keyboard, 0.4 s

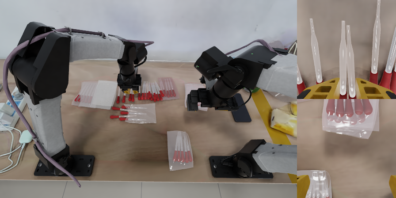R 202 447 258, 1 99 17, 100 -1 -1, 93. L -87 533 397, 1 100 0, 100 -1 -1, 16. Camera 562, -1 83 55, 100 2 0

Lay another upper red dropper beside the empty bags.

L> f1 z15
